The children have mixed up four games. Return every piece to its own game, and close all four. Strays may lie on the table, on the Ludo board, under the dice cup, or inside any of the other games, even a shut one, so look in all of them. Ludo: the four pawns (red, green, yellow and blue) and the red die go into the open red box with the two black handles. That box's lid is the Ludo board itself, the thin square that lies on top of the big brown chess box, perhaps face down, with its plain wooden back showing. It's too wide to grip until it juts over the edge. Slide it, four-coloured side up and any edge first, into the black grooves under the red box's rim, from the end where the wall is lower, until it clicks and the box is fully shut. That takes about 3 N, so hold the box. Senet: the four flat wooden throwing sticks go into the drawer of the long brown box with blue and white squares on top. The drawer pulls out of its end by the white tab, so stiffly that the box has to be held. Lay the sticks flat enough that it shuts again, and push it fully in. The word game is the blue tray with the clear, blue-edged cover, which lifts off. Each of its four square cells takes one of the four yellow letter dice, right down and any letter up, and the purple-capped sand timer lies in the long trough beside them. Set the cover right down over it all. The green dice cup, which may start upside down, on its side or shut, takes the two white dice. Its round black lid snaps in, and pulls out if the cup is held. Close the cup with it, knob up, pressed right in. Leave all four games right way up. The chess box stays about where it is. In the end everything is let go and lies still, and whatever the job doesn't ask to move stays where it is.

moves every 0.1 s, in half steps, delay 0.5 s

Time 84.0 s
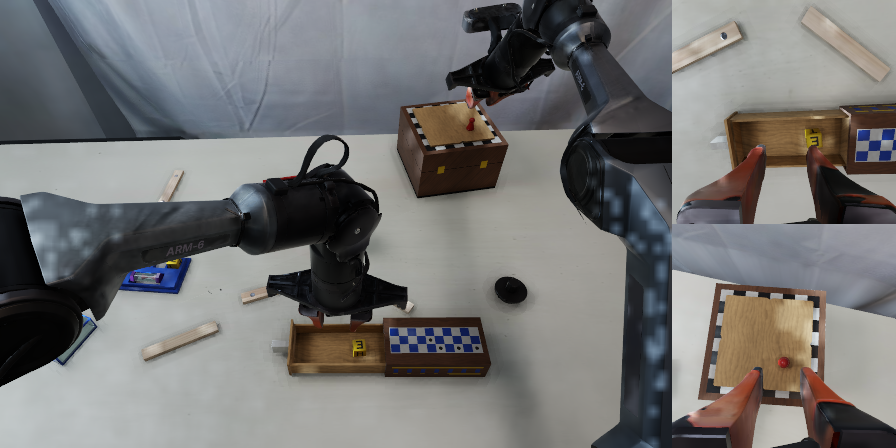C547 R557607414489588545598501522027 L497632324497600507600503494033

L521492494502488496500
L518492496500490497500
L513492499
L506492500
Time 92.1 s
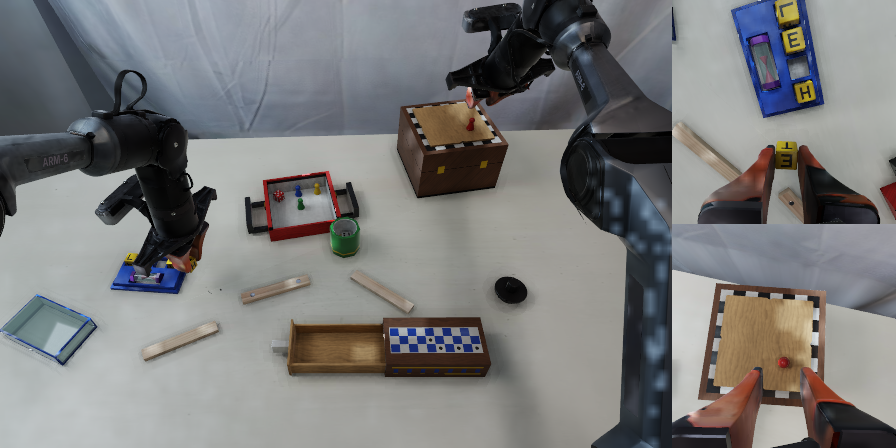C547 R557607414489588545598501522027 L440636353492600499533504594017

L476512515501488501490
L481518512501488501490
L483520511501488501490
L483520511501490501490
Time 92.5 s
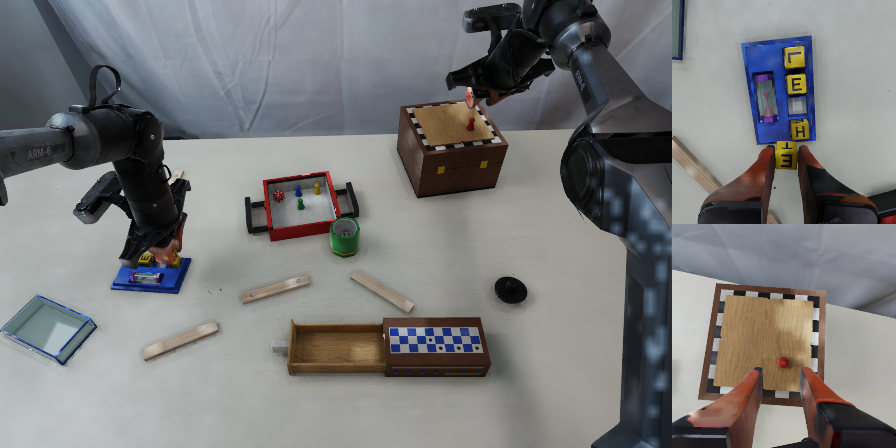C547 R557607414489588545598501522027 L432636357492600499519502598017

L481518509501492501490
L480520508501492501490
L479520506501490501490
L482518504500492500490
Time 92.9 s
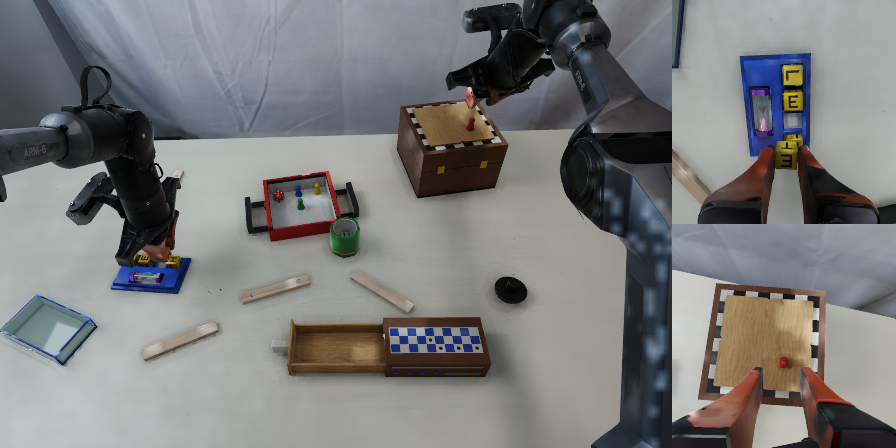C547 R557607414489588545598501522027 L429638359492600500513501599017

L486514500499494501490
L489510500
L490508498
L492508497
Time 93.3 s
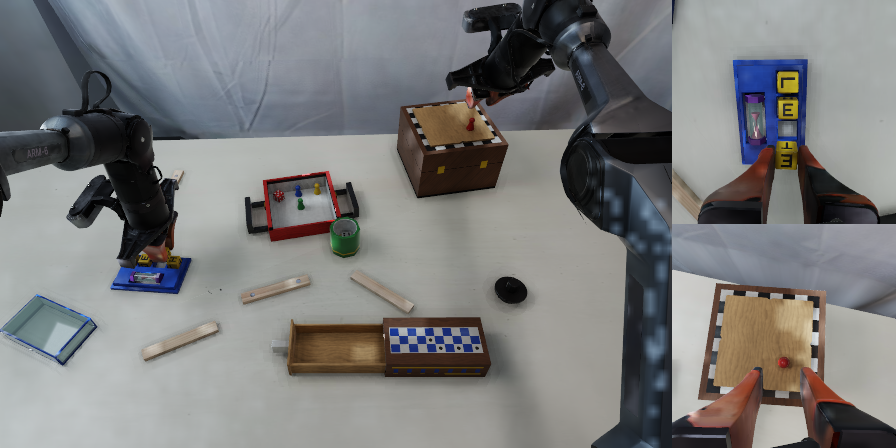C547 R557607414489588545598501522027 L428640360493600501511500599017

L492508500
L492506500
L493504498
hold
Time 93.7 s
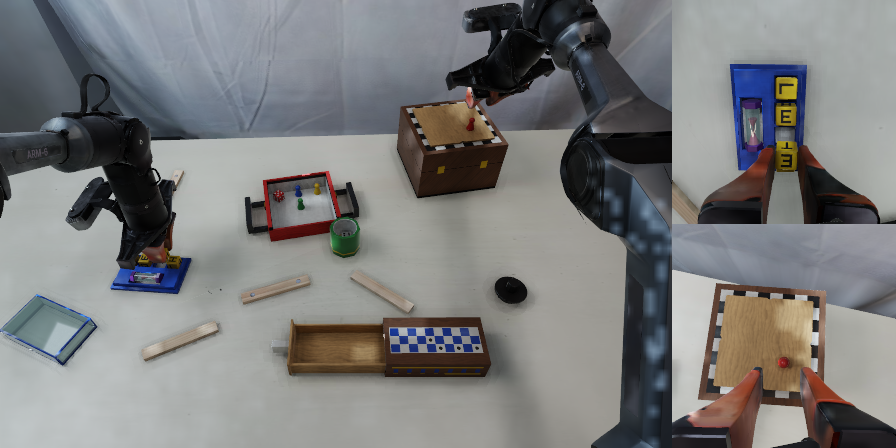C547 R557607414489588545598501522027 L427641361493600501509499600017

hold
hold
hold
L499504499500498500490
L494508497501496499490
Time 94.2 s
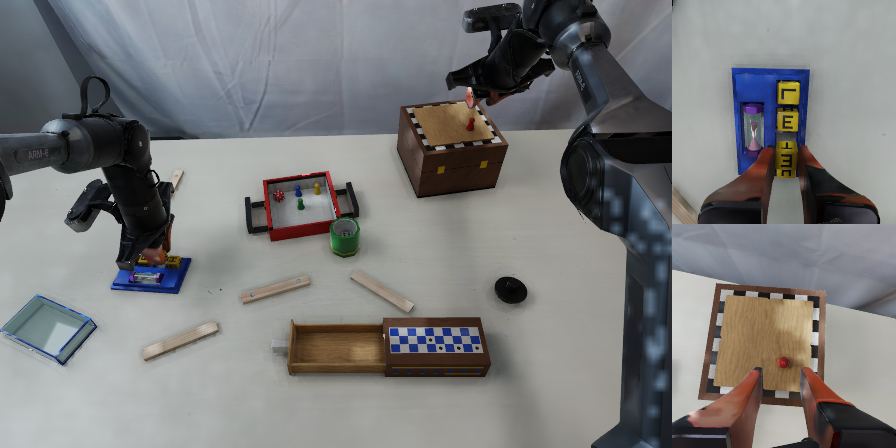C547 R557607414489588545598501522027 L426642361492600500508500600017

L496506498
L497502500
hold
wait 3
L501504501
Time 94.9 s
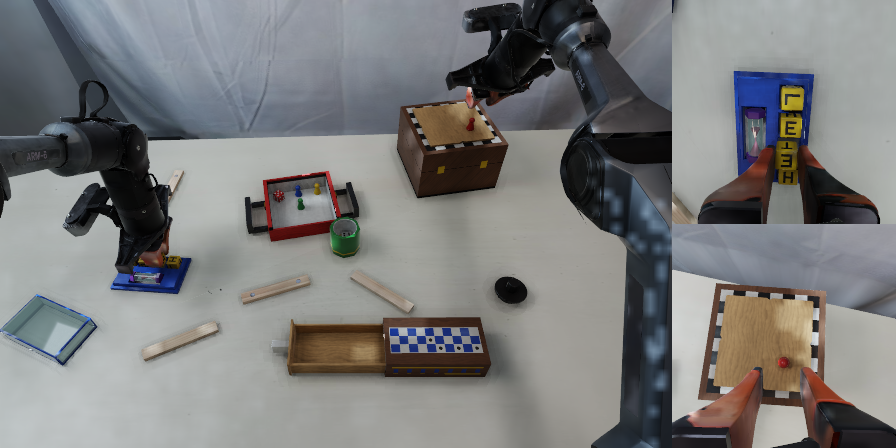C547 R557607414489588545598501522027 L425643360492600501506500600017

L501510501
L501512501
L500516500
L501520499
L501516499
L501512499
L501508499
L501504499
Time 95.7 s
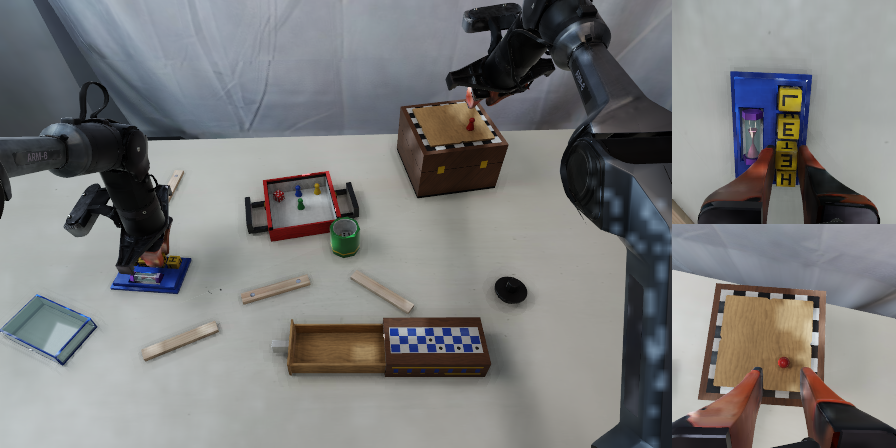C547 R557607414489588545598501522027 L425644361492600501506499600017

L501504499
L501506499
L501504499
L501504499
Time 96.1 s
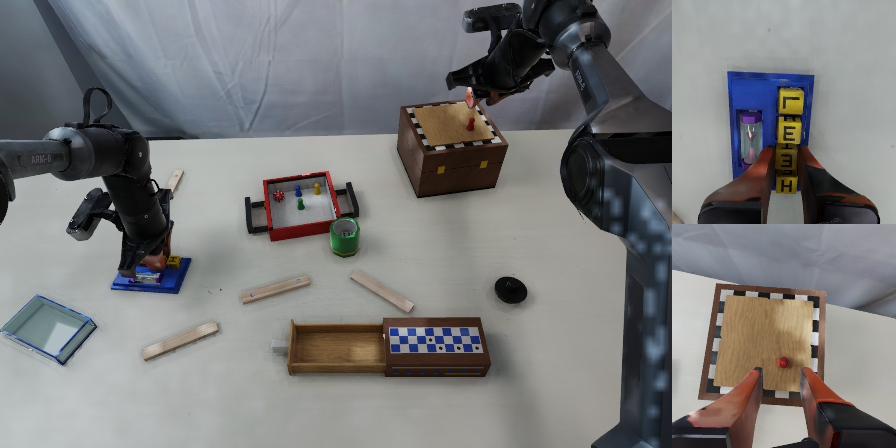C547 R557607414489588545598501522027 L425646360492600501506499600017

L500504500
L500504500
L500504500
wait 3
R500500500500516500500 L500502500500500500514
R497500500500530500500 L500502500500500500507
R497500500500536500500 L499480499
R493500498500534500500 L499460496
R493502498500528500500 L499448496
R496502498500518500500 L500450500
R499500499500510500500 L500446503
L500446503
L501446501
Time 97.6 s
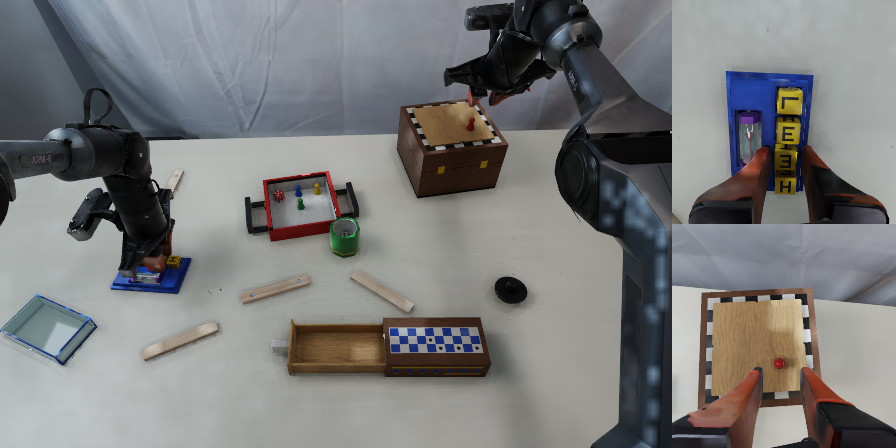C547 R557607414497588547600500507027 L425646361492600501506499600024

L501450501
L501454501
L501454501
L500454500
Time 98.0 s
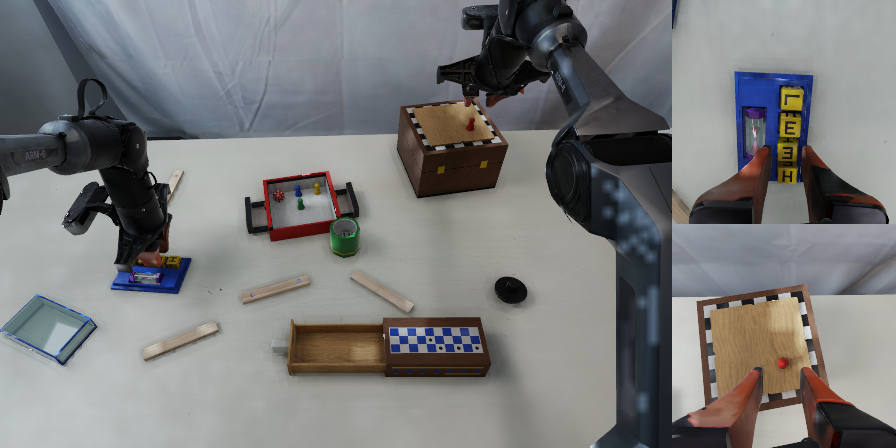C547 R556607414501588547600500497027 L425642360492600500506500600024

L500454500
L501462501
L501468501
L500472503
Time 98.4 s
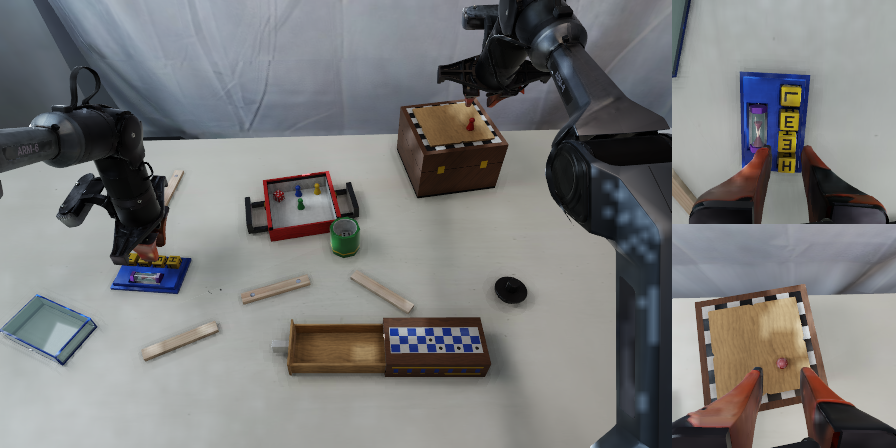C547 R556607414502588547600500496027 L425638360492600500505500600024

L501472501
L501472501
L500472500
L500478500
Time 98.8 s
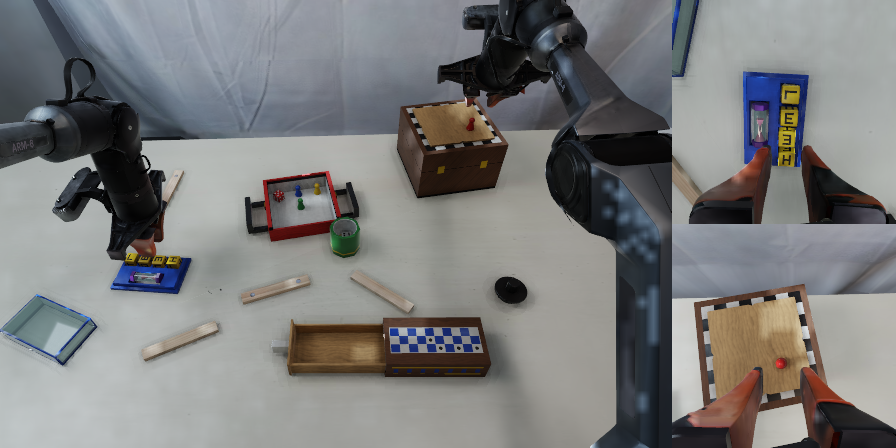C547 R556607414502588547600500496027 L425636360492600500505500600024

L499486501
L500494500
hold
hold
hold
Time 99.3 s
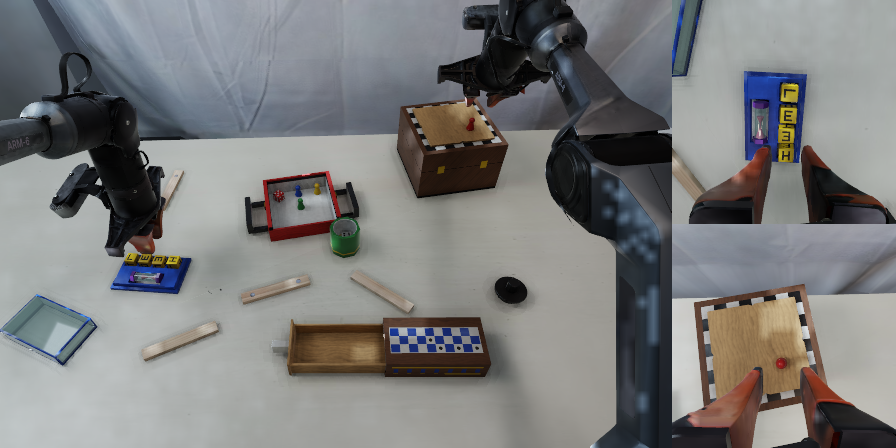C547 R556607414502588547600500496027 L425633360492600501506499600024

hold
R498518504
R500536508
R498546513
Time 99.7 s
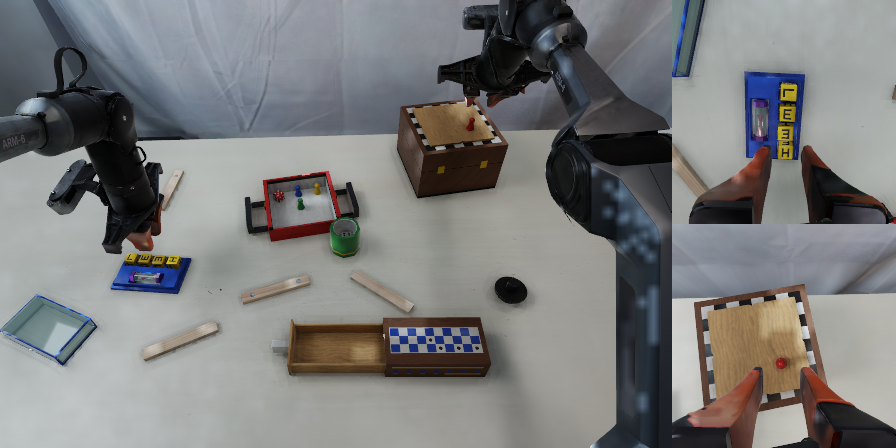C547 R556607414502588547600500496027 L425632361492600502506499600024

R498546516501498499500
R498542516
R500536511
R501534510
R501532510
R500534511
R498534510
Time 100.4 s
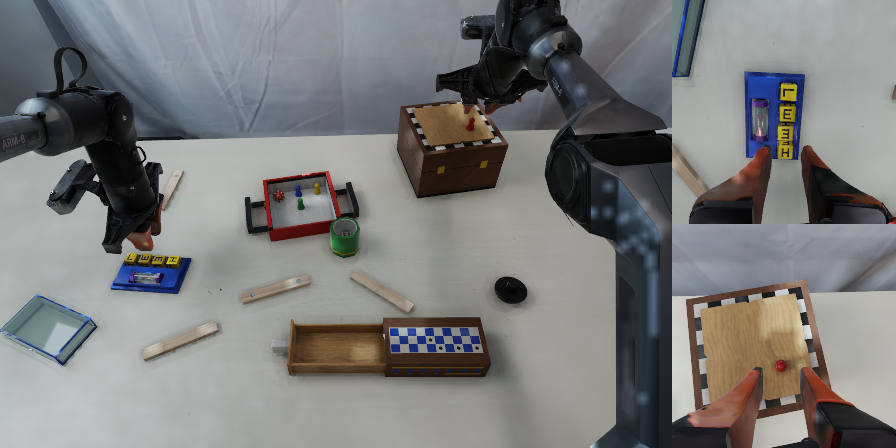C547 R556612415502588547600500496027 L425632361492600502506499600024

R500536508
R500534508
R501528507
R500522506
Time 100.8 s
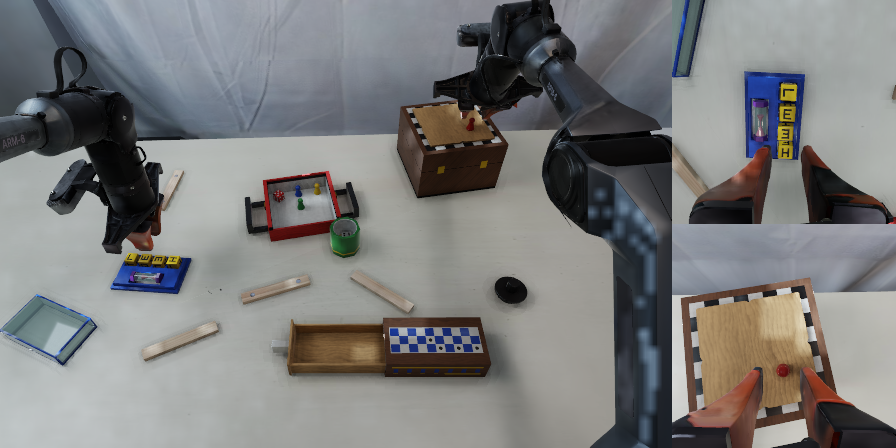C547 R556615416502588547600500497027 L425632361492600502506499600024

R500518503
R501516504
R500516503
R500516506
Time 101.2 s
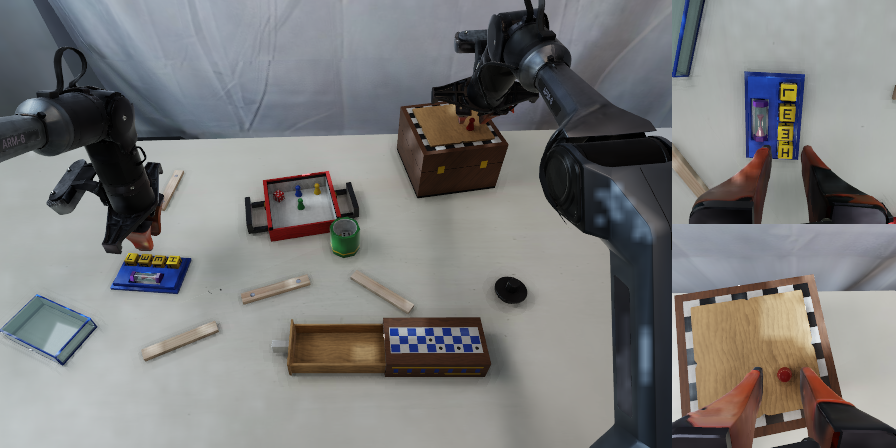C547 R556618417502588547600500497027 L425632361492600502506499600024

R500514503
R500510503
R500504500
hold
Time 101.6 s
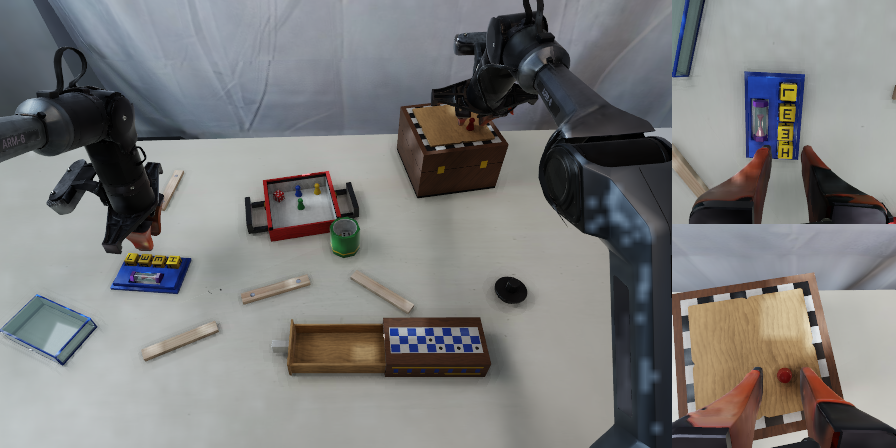C547 R556618417502588547600500497027 L425632361492600502506499600024

hold
hold
hold
R500498500500498500473
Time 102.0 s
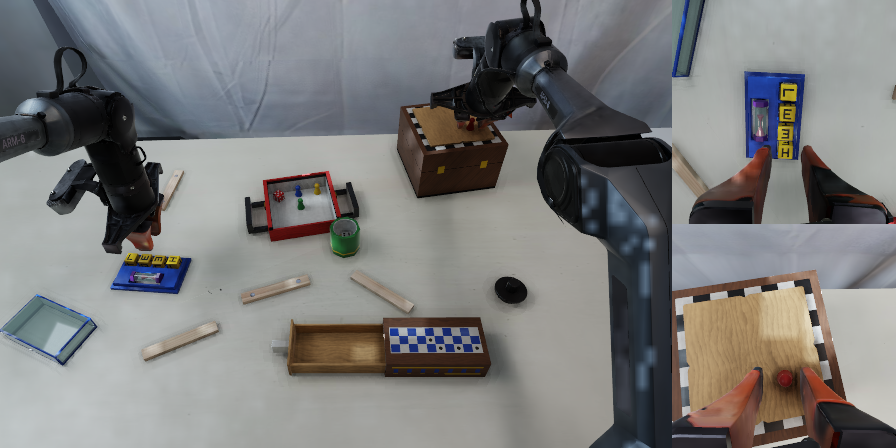C547 R556620417502588547600499497027 L425632361492600502506499600024

R500498500500498500473
R500498500500498500489
R500498500500500500492
R500498500500500500492
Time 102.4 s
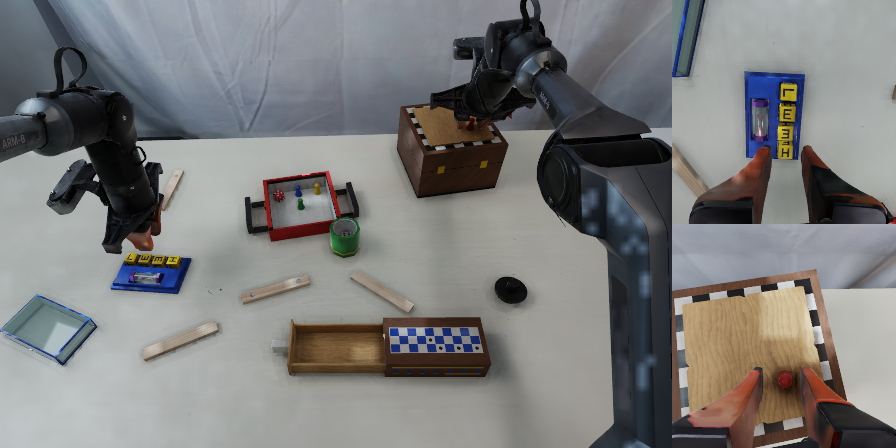C547 R556620417502588547600499497027 L425632361492600502506499600024

R500498500500500500492
hold
hold
hold
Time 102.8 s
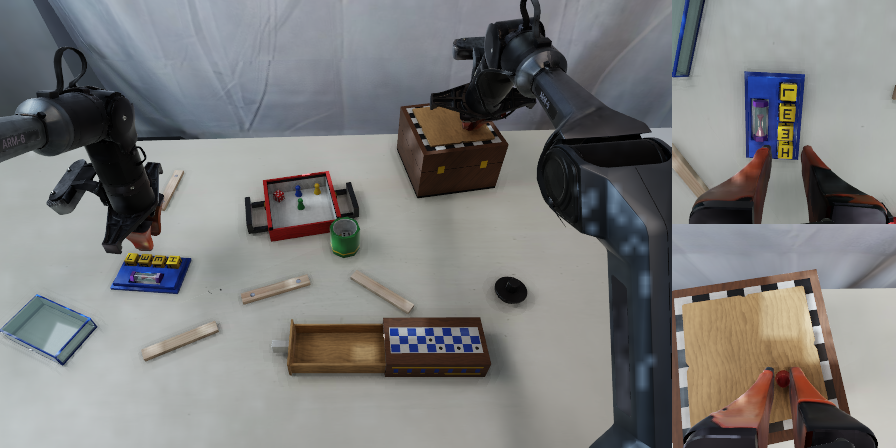C547 R556620417502588547600499497008 L425632361492600502506499600024

hold
R496470496 L478502482496508498540
R490440490 L457502463494516497540
R489440488 L456504462494516497540
R468448481501500501492 L453506459496518498533
R446454472 L450506456497518497520
R432456468503500503492 L445506453497520497507
R423466463 L440506452499518496500
R425478461501502501492 L440506452499518496500
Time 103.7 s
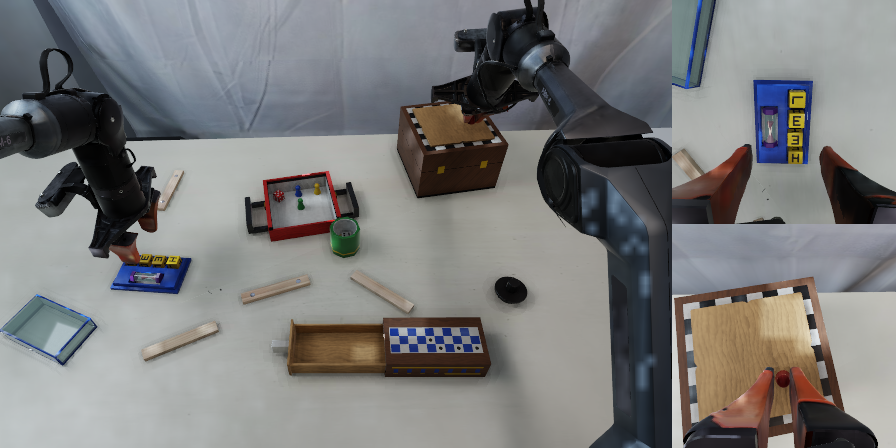C547 R556616417502588547600499497008 L421632357493600499510501599063

R428486461501502501492 L442506453500518497500
R426490463504500502492 L443506452502516496500
R422490467506500503492 L443506452503514497500
R422490470507500502492 L443506452504514496500
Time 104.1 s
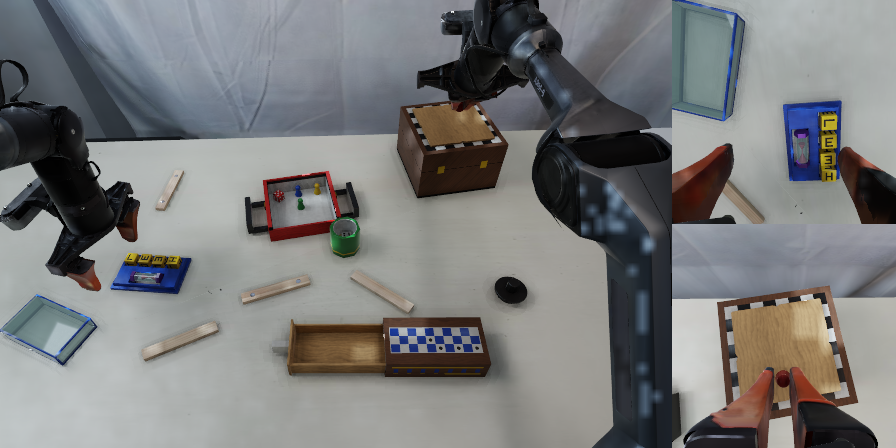C547 R547608414500587549600501498008 L413632349495600497520504598089

R422490470507500502492 L446506455504512496500
R423492468508498503492 L449504458503510497500
R424492470507498504492 L452504460504510499500
R423496471507498504492 L468504475504506499500
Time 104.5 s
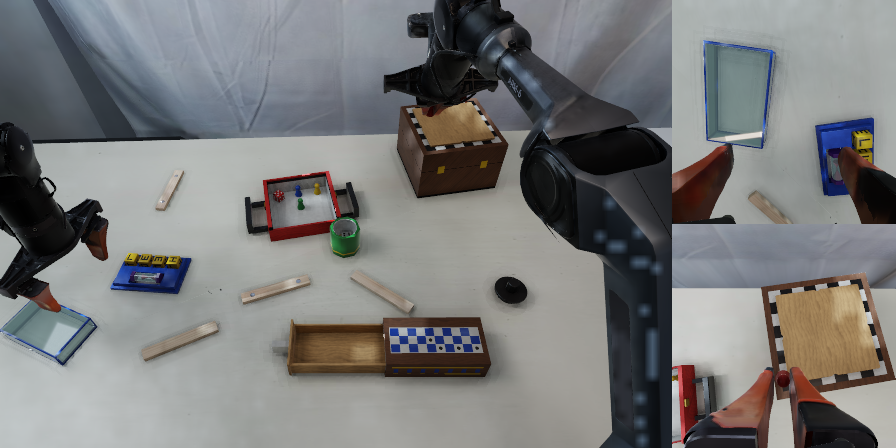C547 R533607407500587549600501499008 L403632340498600497529504596089

R423498471507498504492 L485504490
R424500470507498504492 L494504500
R427514470506498503492 L499504501
R430528473503498503492 L499504501
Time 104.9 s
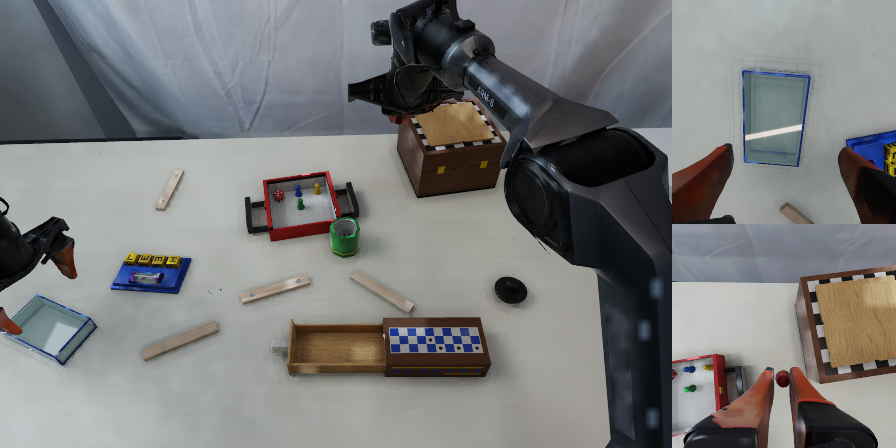C547 R519606402498586551600502501008 L394632332500600498534502594089

R434536474501498501492 L499504501
R441554479499498499492
R451572483496498496492
R458582485492498494492
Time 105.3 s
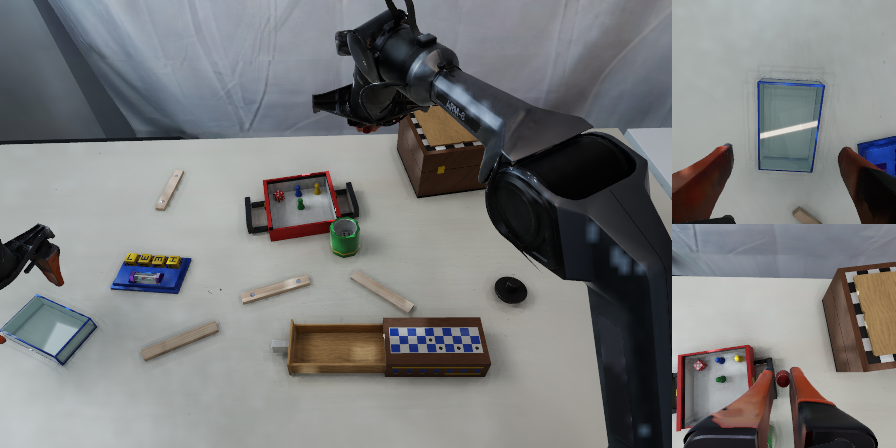C547 R507607397496585553600503503008 L392632329501600499536500593089

R462586486492498494492
R464586485493498493492
R464582488495498494492
R471580489496500496492
